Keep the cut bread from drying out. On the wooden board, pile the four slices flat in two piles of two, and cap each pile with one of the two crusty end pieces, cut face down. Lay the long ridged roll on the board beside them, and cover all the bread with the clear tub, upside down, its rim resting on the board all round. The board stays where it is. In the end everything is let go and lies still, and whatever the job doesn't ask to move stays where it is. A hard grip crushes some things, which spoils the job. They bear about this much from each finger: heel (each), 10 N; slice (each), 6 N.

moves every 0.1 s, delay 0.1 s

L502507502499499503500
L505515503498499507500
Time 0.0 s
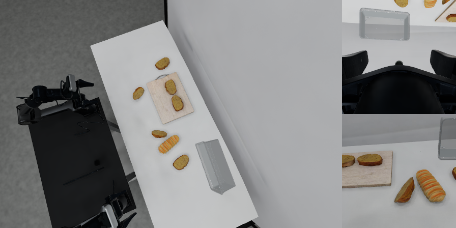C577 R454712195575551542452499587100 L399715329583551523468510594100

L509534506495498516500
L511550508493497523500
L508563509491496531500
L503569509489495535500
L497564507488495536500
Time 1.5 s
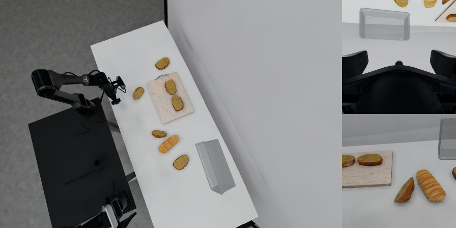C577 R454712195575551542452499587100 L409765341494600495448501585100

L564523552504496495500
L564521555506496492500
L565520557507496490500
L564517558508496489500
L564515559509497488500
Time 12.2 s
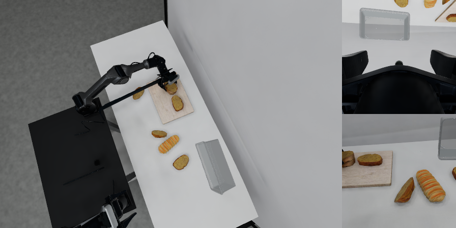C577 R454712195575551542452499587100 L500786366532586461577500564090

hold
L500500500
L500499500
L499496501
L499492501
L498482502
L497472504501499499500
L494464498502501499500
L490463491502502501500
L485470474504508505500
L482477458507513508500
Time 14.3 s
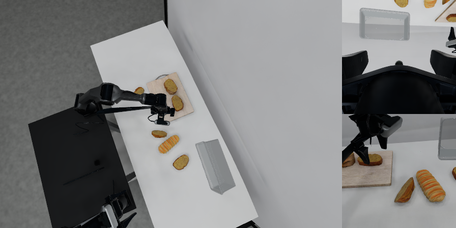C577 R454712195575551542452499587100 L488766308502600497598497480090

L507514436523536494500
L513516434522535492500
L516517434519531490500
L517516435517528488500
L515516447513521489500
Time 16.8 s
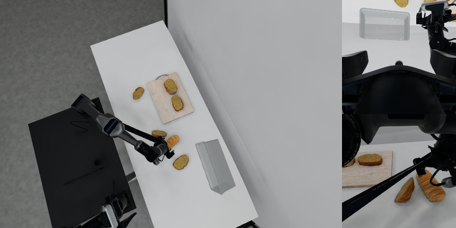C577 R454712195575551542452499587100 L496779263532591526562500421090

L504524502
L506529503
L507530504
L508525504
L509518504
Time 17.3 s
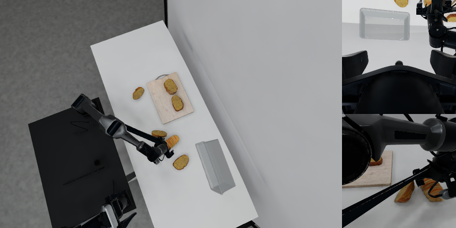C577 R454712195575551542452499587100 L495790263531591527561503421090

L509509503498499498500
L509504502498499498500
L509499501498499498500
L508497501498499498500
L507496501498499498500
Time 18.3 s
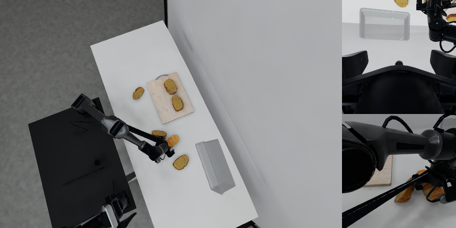C577 R454712195575551542452499587100 L496795264531591526561502421090

L503497499
L502497499
L501498499
hold
hold
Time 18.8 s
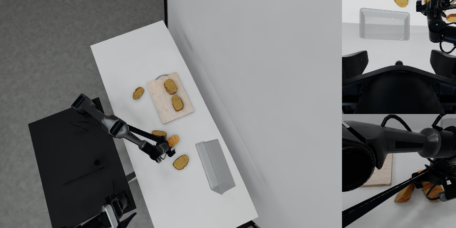C577 R454712195575551542452499587100 L498794265532591526562500421090

hold
L499500499500500500467
L499500500500500500467
L499501500500500500481
hold
hold
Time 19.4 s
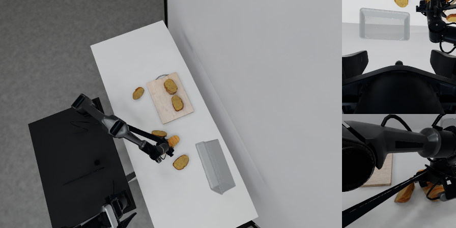C577 R454712195575551542452499587100 L498794265532591526562500422060

hold
hold
L499497500
L499493500
L499483500
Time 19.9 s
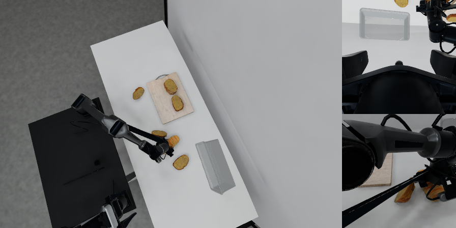C577 R454712195575551542452499587100 L497794265532591525562500422060

L500473500500499500500
L501460504498495498500
L502451509497490496500
L504450515495486494500
L505453521494482494500
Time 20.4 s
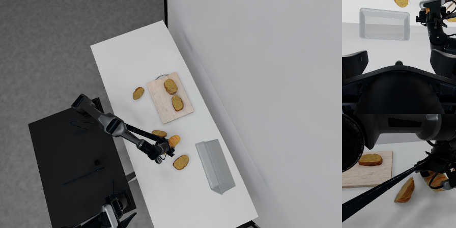C577 R454712195575551542452499587100 L499781264535591523566494425060

L503467523495483495500
L503478523496485497500
L500490516499491499500
L499497510500495500500
L497500505
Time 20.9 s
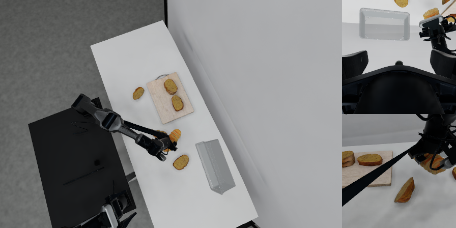C577 R454712195575551542452499587100 L501769270537590523578483439060

L498500504
L499499503
L500499503
L500499503
L500499503
L500498502
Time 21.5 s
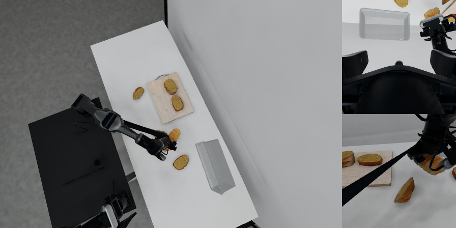C577 R454712195575551542452499587100 L501769271536590524578484440060

L501499501
L501499501
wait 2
L502497507499496499500
L504495514499493499500
L505492531497485498500
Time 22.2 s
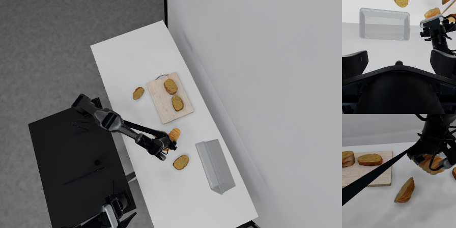C577 R454712195575551542452499587100 L501769272536590525579484441060

L506490547496478497500
L505493565496471497500
L501499577496468498500
L494509582498467501500
L489515583499468502500
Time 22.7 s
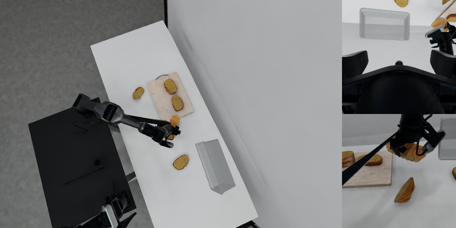C577 R454712195575551542452499587100 L503765294530590532594478473060

L484519580499469503500
L479522578500471504500
L476523571500473504500
L474523566500475505500
L475523555500479505500
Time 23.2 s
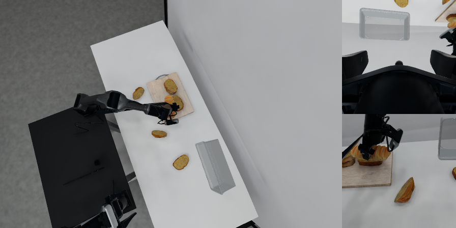C577 R454712195575551542452499587100 L497772328511591541597481515060

L476523547501482505500
L479528532501487504500
L482532522500490504500
L488534510500495503500
L494534503
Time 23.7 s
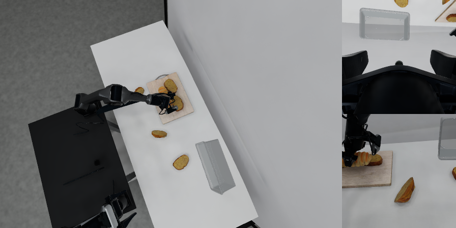C577 R454712195575551542452499587100 L489779345498590543592485537060

L498530499
L499527498
L499521498
L498517498
L498513498
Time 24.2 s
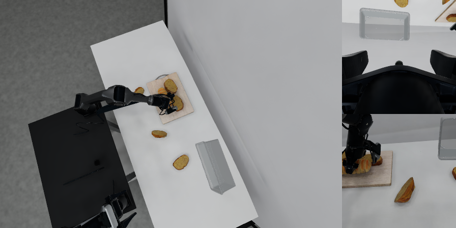C577 R454712195575551542452499587100 L489787346497590543591485538060

L498510498
L498509498
L498509498
L498509498
L498508498
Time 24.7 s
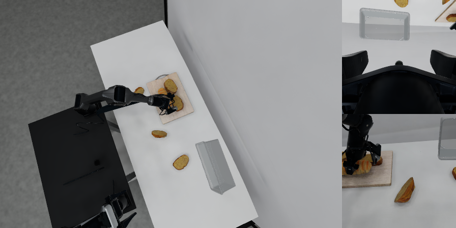C577 R454712195575551542452499587100 L489788346497590543591485538060

L498505499
L499502499
hold
hold
hold
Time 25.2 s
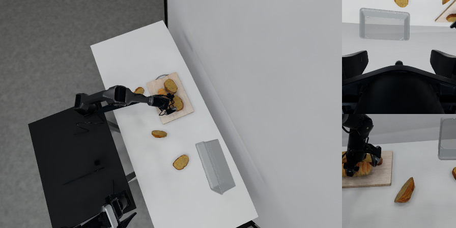C577 R454712195575551542452499587100 L488790345496590543592486538060

R503507501498500503500 L500500500500500500520
R505513503496500506500 L500500500500500500520
R510530505491499515500 L500500499500500501511
R513543507486498521500
R512554507482497528500 L501496499
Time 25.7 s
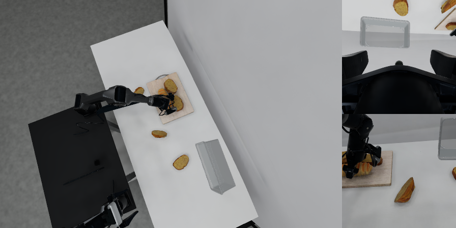C577 R455718196569561539451499587100 L488790345496590543592486538079

R510559506480496531500 L502492498
R506556505481496532500 L502483498
R504550503481496531500 L501475496
R505542503482496529500 L500463496499499499500
R507537503483495527500 L499456495
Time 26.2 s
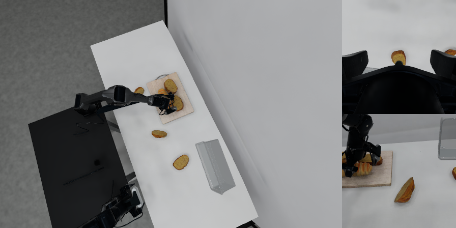C577 R457741198531593520448499585100 L488787346496590543592486537079

R513530506485494523500 L490458502494495499500
R520525510487494520500 L479464510491491500500
R529524515489494516500 L462477522485483501500
R536524520491494514500 L450486534480476502500
R546526525493493510500 L448493533478474501500
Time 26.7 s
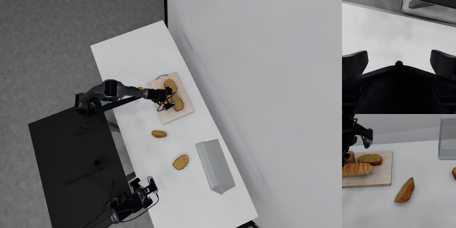C577 R463753201497600500444498583100 L482773349494594533587488549079

R553527530495493507500 L453495527479475499500
R553527530497493503500 L466496516484481497500
R550526528498494501500 L479496506488487497500
R537520521499495500500 L491497500493493497500
R527515515500496500500 L498497498496497498500
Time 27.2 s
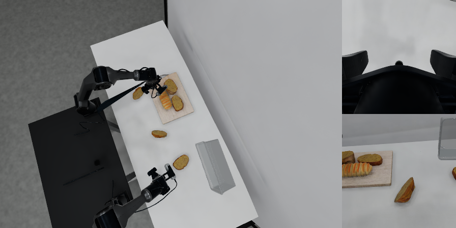C577 R483764212488599494439497579100 L466771359487599509568503573079

R514508508500497500500 L501497498498499498500
R507504504 L501497499
R503502502 L501497499
R502501501 L501497499
L500498499
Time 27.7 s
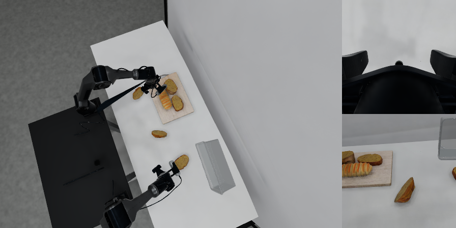C577 R488767215488599494437497578100 L465771359488599507567503574079

hold
hold
hold
hold
R506503503
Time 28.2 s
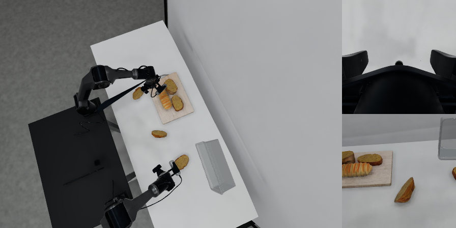C577 R488767215488599494437497577100 L465771358489599506567503575079

R512505507500499499500
R526511516501498497500
R538516523502497496500
R550522531503497494500
R556525534504497493500
